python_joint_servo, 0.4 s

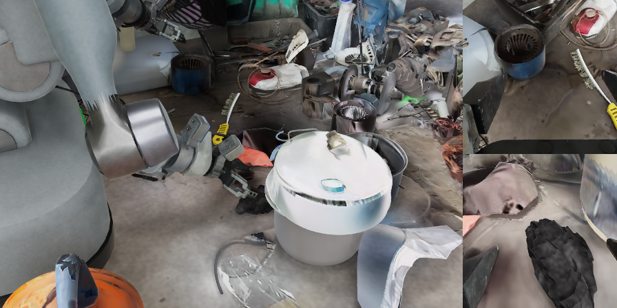R joints -51 57 -52 84 56 21 55, 384 -134 58, 81 -3 -59, -4 -100 0, 98. L joints 95 -70 -10 -125 -43 16 -67, 320 290 243, 61 43 -66, 58 -81 0, 86. Camera -50 -1047 904, 30 74 -60, 93 -37 0
right.servo_j([-0.886, 0.991, -0.909, 1.463, 0.977, 0.364, 0.954])
right.gripper.move(0.098)
left.servo_j([1.655, -1.218, -0.181, -2.188, -0.748, 0.281, -1.169])
left.gripper.move(0.086)

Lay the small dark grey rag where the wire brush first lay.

right.servo_j([-0.893, 0.975, -0.909, 1.452, 0.981, 0.382, 0.934])
